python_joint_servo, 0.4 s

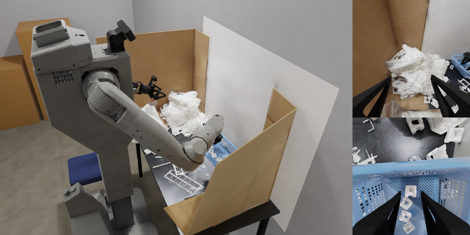R joints -48 -32 71 78 5 -37 62, 597 -52 34, 0 25 -97, 100 1 1, 47. L joints -33 10 17 -135 16 35 5, 415 345 233, 93 2 -36, 2 -100 0, 89. Camera -76 -1204 1138, 30 77 -56, 93 -36 0
right.servo_j([-0.832, -0.559, 1.240, 1.366, 0.091, -0.649, 1.079])
right.gripper.move(0.047)
left.servo_j([-0.584, 0.177, 0.295, -2.362, 0.274, 0.615, 0.092])
left.gripper.move(0.089)

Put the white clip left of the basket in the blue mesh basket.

right.servo_j([-0.889, -0.598, 1.231, 1.465, 0.088, -0.721, 1.156])
